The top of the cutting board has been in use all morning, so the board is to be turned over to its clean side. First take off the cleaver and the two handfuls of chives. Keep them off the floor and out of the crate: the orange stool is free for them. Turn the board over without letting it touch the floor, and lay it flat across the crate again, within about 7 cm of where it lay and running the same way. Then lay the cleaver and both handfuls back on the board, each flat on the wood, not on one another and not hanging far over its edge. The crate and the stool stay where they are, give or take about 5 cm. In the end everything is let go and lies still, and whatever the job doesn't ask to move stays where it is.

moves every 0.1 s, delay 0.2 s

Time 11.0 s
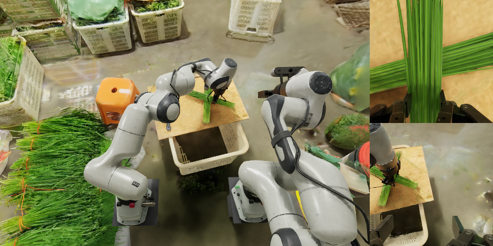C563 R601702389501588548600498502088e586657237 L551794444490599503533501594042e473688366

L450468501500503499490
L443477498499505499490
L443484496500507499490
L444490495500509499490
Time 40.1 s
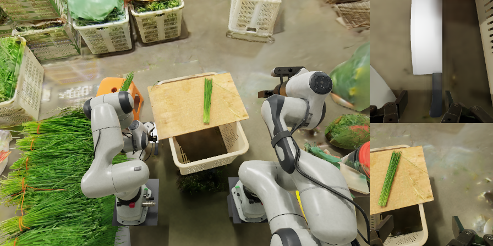C563 R601702389501588548600498502088e586657237 L442872400516598511598483505060e419705375

hold
L498498500
L498497500
L499497500
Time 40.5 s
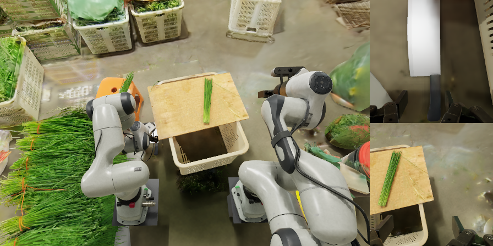C563 R601702389501588548600498502088e586657237 L443873401516598511598483504060e420707376

L500497499
L500497500
L500497499
L500497499
L500497499
L500497499
L507508501
L512518501
L513520501
L516527502
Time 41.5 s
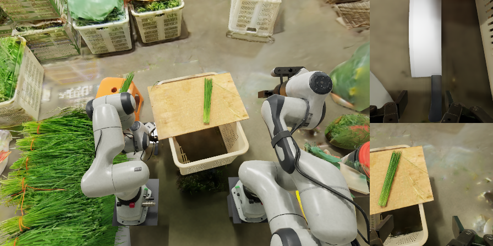C563 R601702389501588548600498502088e586657237 L443873401516598511599483505060e421708376

L516530503
L514531503
L513529503
L510525503
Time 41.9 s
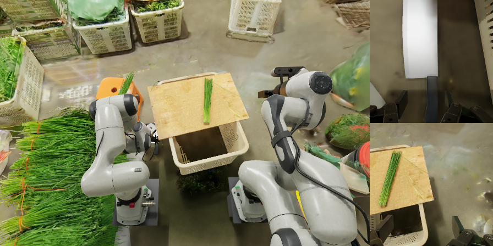C563 R601702389501588548600498502088e586657237 L446878401516598511599483504060e423711376

L508522502
L507520502
L507519502
L507519502
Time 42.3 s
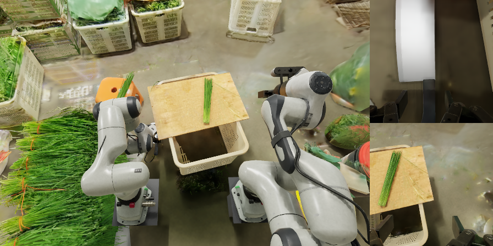C563 R601702389501588548600498502088e586657237 L448882401516598511599484504060e425716377

L508520501
L507518501
L507516500
L506513500
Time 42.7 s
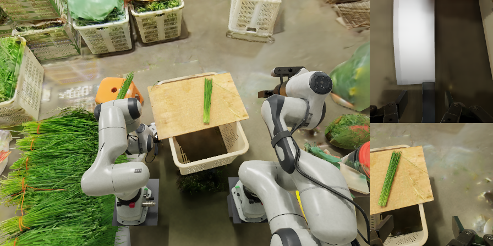C563 R601702389501588548600498502088e586657237 L448884402516598512599484504060e425718376

L505511499
L505510499
L505510499
L505509499
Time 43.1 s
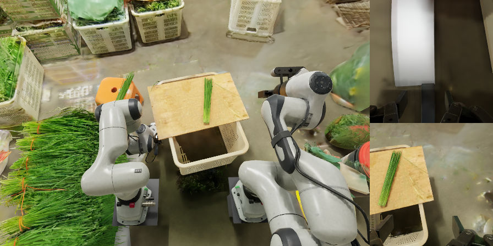C563 R601702389501588548600498502088e586657237 L449885402516598512599484504060e426719376

L504507500
L502504500
hold
hold
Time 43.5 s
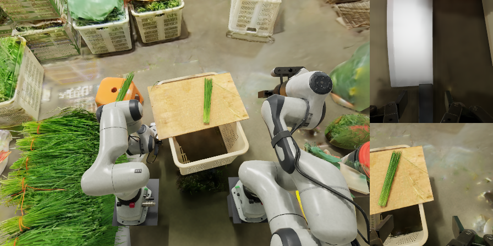C563 R601702389501588548600498502088e586657237 L450888402516598511598483505060e426721376

L499498501
L499498500
L499498499
L499498499
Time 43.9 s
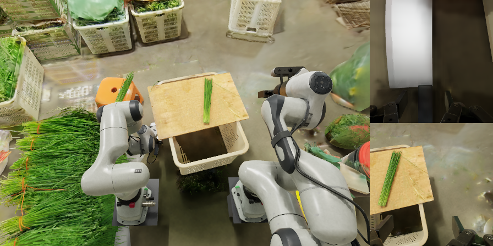C563 R601702389501588548600498502088e586657237 L450888402516598511598483505060e427722376

L499498499
L499498499
L499498499
L499498499
L498499499499500502500
L498501499499501504500
L498501499499501504500
L499500500500502504500
L499499501500501503460
L498499502500501502460
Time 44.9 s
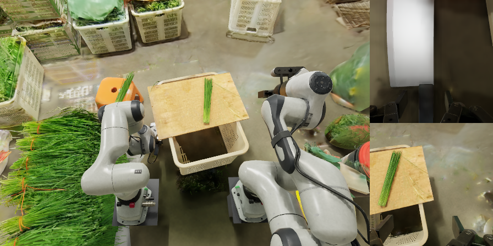C563 R601702389501588548600498502088e586657237 L450889402515598511599485505060e428722376

L496499502500500502460
L496499502500500501460
L497499502500500501471
L498499502500500501471
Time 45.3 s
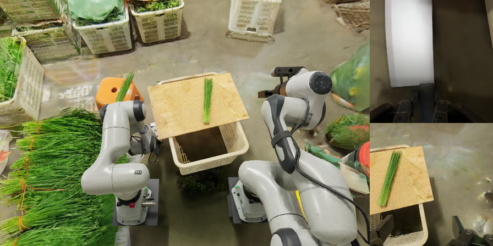C563 R601702389501588548600498502088e586657237 L450888402513599510599486504029e430722377

L499499501500500501471
hold
hold
hold
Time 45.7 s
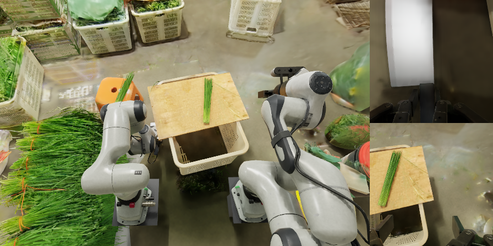C563 R601702389501588548600498502088e586657237 L449888402512599510599487504029e431721377

hold
L498490500
L495481499
L488469497500500498490
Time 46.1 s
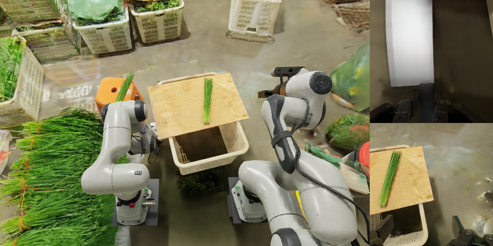C563 R601702389501588548600498502088e586657237 L449888402512599510599488504029e431720377

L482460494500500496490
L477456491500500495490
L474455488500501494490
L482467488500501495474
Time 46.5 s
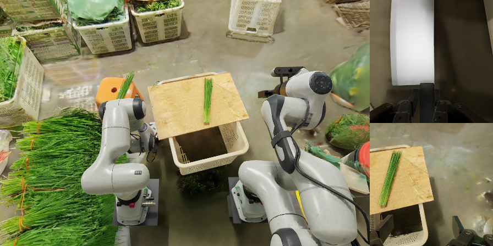C563 R601702389501588548600498502088e586657237 L445881403512599511599488505026e428714377

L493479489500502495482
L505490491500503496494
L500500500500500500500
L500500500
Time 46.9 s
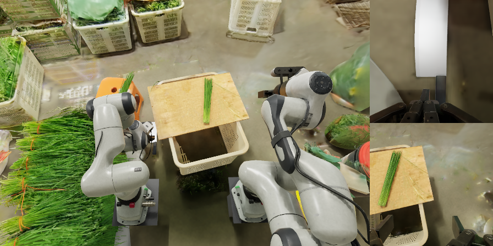C563 R601702389501588548600498502088e586657237 L437873402513599511599486508000e420706376

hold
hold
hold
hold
